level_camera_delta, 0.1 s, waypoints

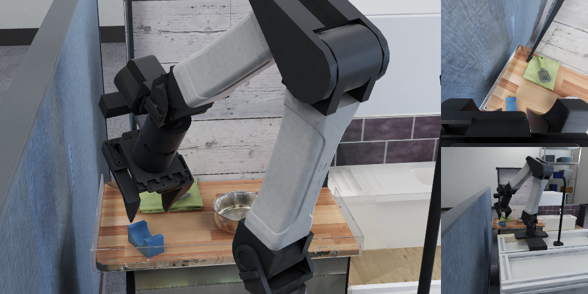R -108 520 913, -32 80 51, 84 0 54, 56. Camera 582, 0 41 91, 100 0 0

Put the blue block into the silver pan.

R504498486496503498499
